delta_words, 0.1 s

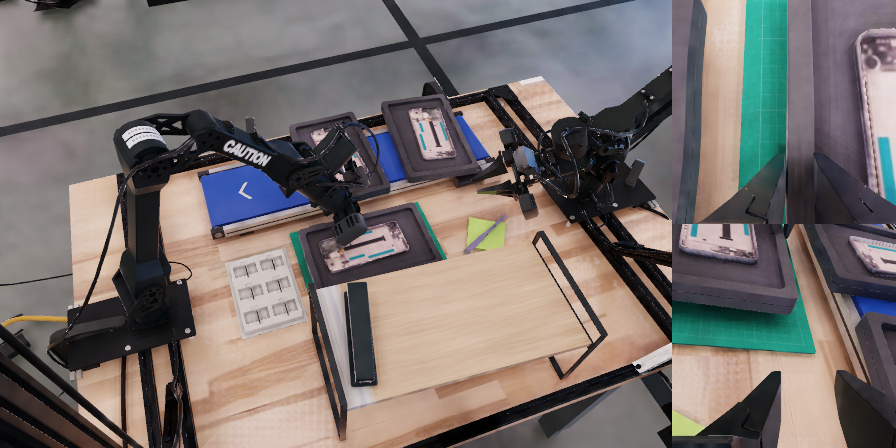R 290 793 692, -89 45 0, -15 -30 94, 23. L 41 842 651, 54 82 16, 29 0 -96, 11. Camera 894, 0 80 60, 100 0 0

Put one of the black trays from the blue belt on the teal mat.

R right 0 tipaway 0 close 1 L down 14 away 1 tipaway 0 close 11
